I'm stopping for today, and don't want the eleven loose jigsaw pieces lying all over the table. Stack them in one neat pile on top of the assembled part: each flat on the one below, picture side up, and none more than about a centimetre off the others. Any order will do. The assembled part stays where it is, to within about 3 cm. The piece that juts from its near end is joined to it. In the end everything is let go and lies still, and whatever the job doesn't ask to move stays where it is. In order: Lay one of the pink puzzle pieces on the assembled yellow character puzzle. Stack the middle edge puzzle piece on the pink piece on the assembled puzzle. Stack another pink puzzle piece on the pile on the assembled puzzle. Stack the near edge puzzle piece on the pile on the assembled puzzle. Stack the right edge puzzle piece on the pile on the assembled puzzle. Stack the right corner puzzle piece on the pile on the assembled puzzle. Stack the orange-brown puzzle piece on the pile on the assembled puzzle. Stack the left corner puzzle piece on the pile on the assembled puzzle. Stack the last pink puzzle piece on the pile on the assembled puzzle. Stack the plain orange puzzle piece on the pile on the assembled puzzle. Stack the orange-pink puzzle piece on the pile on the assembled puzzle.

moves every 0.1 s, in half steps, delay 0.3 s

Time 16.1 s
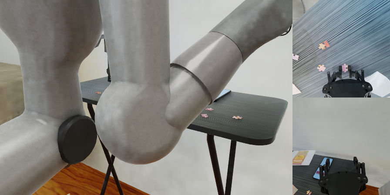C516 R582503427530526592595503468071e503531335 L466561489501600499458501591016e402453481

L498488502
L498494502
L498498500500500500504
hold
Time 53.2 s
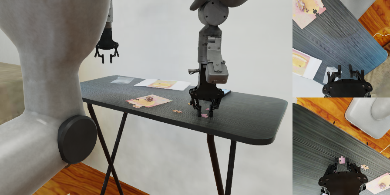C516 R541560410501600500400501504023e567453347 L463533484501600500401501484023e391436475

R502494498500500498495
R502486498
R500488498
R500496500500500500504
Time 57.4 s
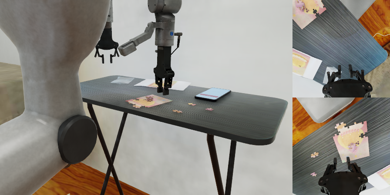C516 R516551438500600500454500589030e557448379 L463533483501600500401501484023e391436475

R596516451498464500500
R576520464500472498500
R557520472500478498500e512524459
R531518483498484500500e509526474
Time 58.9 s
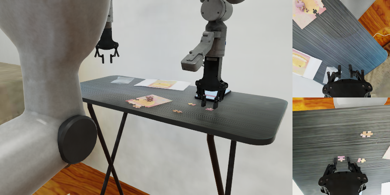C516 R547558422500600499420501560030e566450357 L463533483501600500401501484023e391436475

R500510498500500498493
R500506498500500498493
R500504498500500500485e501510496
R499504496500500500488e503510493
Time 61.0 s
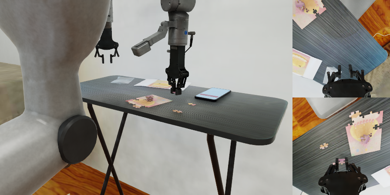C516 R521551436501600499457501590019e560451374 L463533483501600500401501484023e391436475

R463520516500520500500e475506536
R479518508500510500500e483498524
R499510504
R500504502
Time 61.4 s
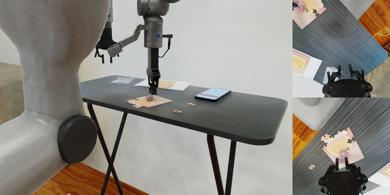C516 R504554443500600499481501598019e554455387 L463533483501600500401501484023e391436475

hold
hold
R500502500500500500514
R500502500498500502512
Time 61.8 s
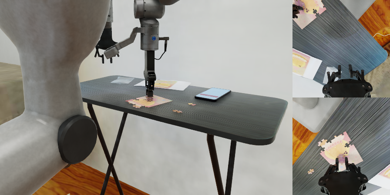C516 R503555444501600499484501599019e552455390 L463533483501600500401501484023e391436475

R504492497498516502500
R507482496500532500495
R533474491502546500494
R556474484500556502495
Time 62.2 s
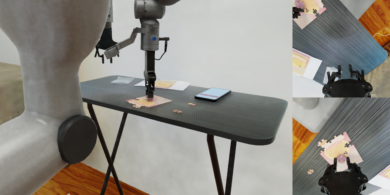C516 R503555444500600499486501599029e552455389 L463533483501600500401501484023e391436475

R587486476500560502500
R602496470500560500500
R600510469500562500500
R592520472500562502500
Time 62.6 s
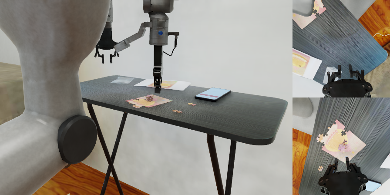C516 R512551441500600499522501598024e557456382 L463533483501600500401501484023e391436475

R567526478500552502500
R550528485500544500500
R523524493500526502500
R509520496500514502500
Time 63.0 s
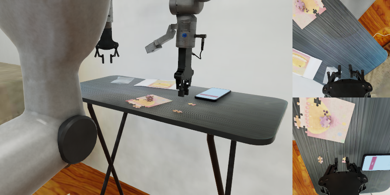C516 R531553436500600499561501579023e563461369 L463533483501600500401501484023e391436475

R502508500500506502500e500496502
Re501490504
R505498503
hold
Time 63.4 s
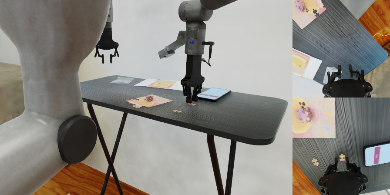C516 R536558434499600499574501568023e564466364 L463533483501600500401501484023e391436475

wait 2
R501508506
R500516510500496500500
R499516506
R500514500
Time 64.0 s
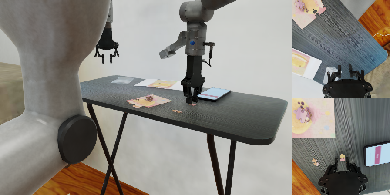C516 R536558434499600499574501567023e564465365 L463533483501600500401501484023e391436475

R500510498500500500494
R500506498500500498494e499486506
R500504498500500500487e500482508
R497502496498500500490
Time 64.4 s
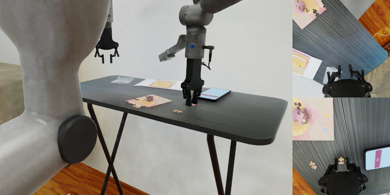C516 R536560436499600499573501568022e564466366 L463533483501600500401501484023e391436475

R499494496498500500495
R500484498
R502486502
R502494502
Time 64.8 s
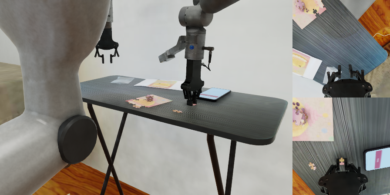C516 R536561435499600499573501568014e564464367 L463533483501600500401501484023e391436475

R502500498500502500504
hold
Re500488502
R492484502500484500500
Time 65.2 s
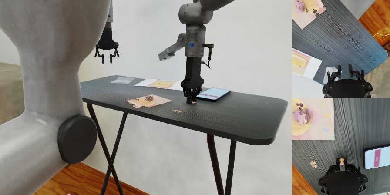C516 R536559436499600499573501568014e564463367 L463533483501600500401501484023e391436475

R487468507502468498500e497458513
R456460515502454498500e490454529
R430464519500444500500
R411472523500438500500
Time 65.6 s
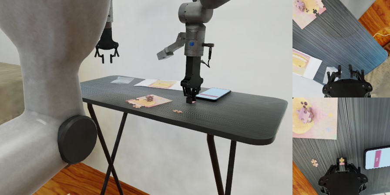C516 R535558435499600499568501573014e563460369 L463533483501600500401501484023e391436475

R405482524502440500500
R403496523500438500500
R410506521500438500500
R434514516500450500500
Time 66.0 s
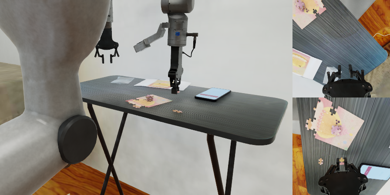C516 R521551439500600499534501594014e559452377 L463533483501600500401501484023e391436475

R453520512500460500500
R477520507500474498500
R490518500498486500500e494514511
R498510498e500512502
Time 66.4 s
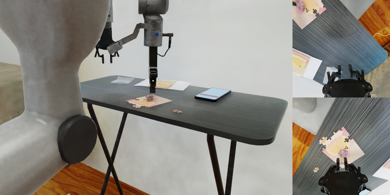C516 R504552443500600500493500600014e552450389 L463533483501600500401501484023e391436475

R498504498
hold
hold
R498500500500502502514
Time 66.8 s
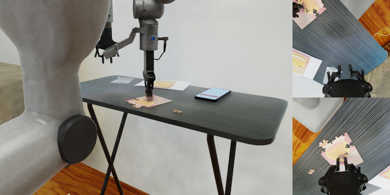C516 R502555444501600499483501599014e550451391 L463533483501600500401501484023e391436475

R498500500500502502510
R502492498500514500507
R505484495500526500500
R519476475500538500500
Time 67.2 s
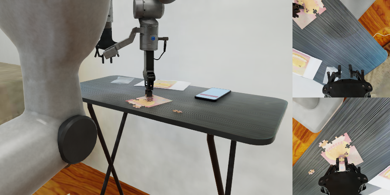C516 R502555444501600499483501599020e550451391 L463533483501600500401501484023e391436475

R536472456500546500500
R552482434502548500500
R561496422502548502500
R560512418498548502500
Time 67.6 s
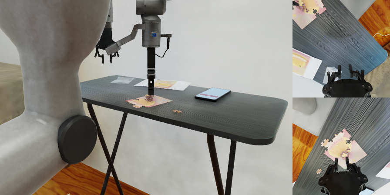C516 R505552440501600498506502600023e554451386 L463533483501600500401501484023e391436475

R555522423498550502500
R537528441500542502500
R525530456498534500500
R509524476498520500500
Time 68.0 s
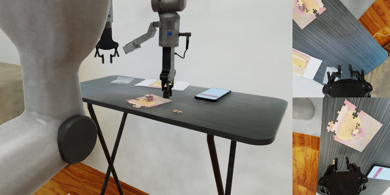C516 R518552426500600499540500592023e563455369 L463533483501600500401501484023e391436475

R502520489500512502500
R497510495
R499504494e500496502
Re499490506
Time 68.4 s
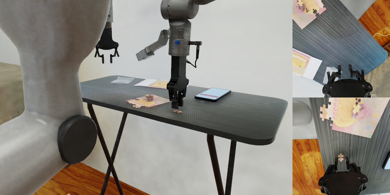C516 R523557419500600500558500581023e566462358 L463533483501600500401501484023e391436475

hold
hold
hold
hold
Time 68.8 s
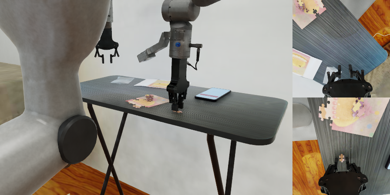C516 R523558418499600500560501580023e566462358 L463533483501600500401501484023e391436475

R498508502
R497516505
R498520500
R500516498
R500510500498502500494e497486515
R500506500498500500494e497480517
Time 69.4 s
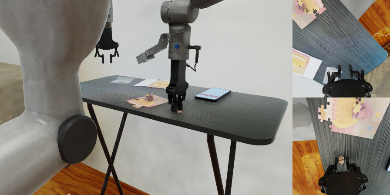C516 R522559419500600500559500581023e566462359 L463533483501600500401501484023e391436475

R502504500498498498488
R501504496498500498491
R501494496500502500494
R501486496e498472502
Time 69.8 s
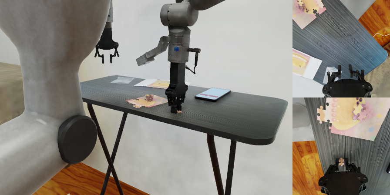C516 R522561419499600500559501581017e565461361 L463533483501600500401501484023e391436475

R502488500e499472504
R507494505
R502498502500500500504
hold
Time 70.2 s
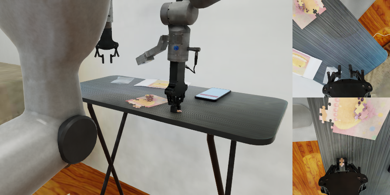C516 R522560418499600499560501580014e565459361 L463533483501600500401501484023e391436475

hold
R496482509500484500500
R487464517500468500500
R466456552502450498500
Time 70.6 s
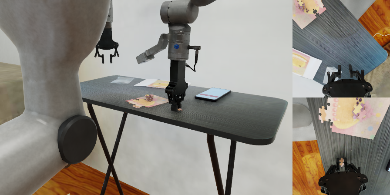C516 R522559419499600499560501580014e565456362 L463533483501600500401501484023e391436475

R445458577500440498500
R435474591501436496500
R434490594502436498500
R446510573500446498500
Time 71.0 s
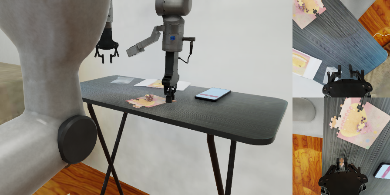C516 R516553425498600498536502593014e561449371 L463533483501600500401501484023e391436475

R464520554502456498500
R481522526500472500500
R492520510500486500500
R498512502
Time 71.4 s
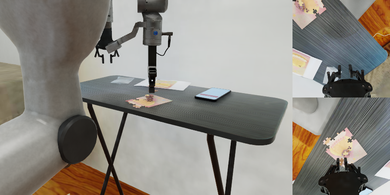C516 R504552441500600499494501600014e550443389 L463533483501600500401501484023e391436475

R498506500
hold
hold
hold
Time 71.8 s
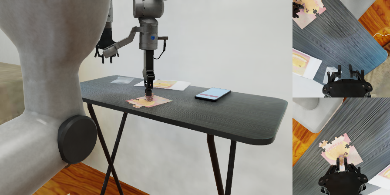C516 R502555444500600499484501599014e547444393 L463533483501600500401501484023e391436475

R500500500500500500514
R500500500500500500510
R502490500500500500507
R502480500
R515458495
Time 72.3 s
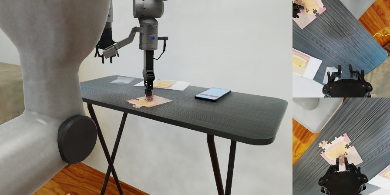C516 R502555444500600499484501599020e547444393 L463533483501600500401501484023e391436475

R526442488
R559434479
R581436469
R602446462
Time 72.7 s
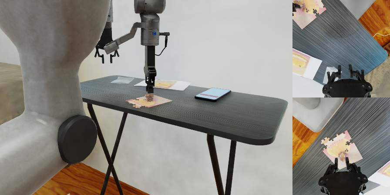C516 R504550443501600499483501599023e548441390 L463533483501600500401501484023e391436475

R604456460e541484405
R607466457e537496406
R605474455
R584482464
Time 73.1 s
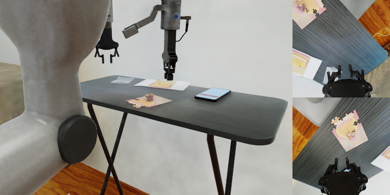C516 R520539436500600499483501599023e555434375 L463533483501600500401501484023e391436475

R564488474
R534492489
R514496497
R502496500
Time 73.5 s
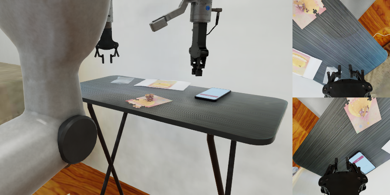C516 R539535428500600499483501599023e561433360 L463533483501600500401501484023e391436475

hold
hold
hold
hold
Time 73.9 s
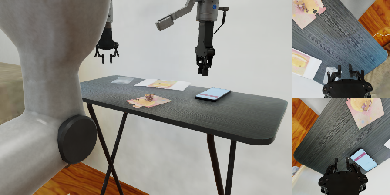C516 R542534428500600499484501599023e561433357 L463533483501600500401501484023e391436475

hold
hold
hold
hold
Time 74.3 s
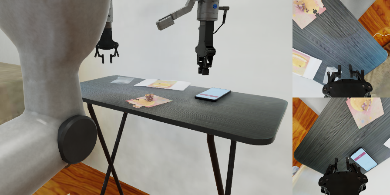C516 R542534428500600499484501599023e561433357 L463533483501600500401501484023e391436475

hold
hold
hold
hold
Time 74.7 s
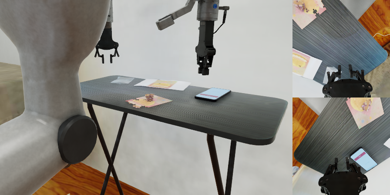C516 R542534428500600499484501599023e561433357 L463533483501600500401501484023e391436475

done
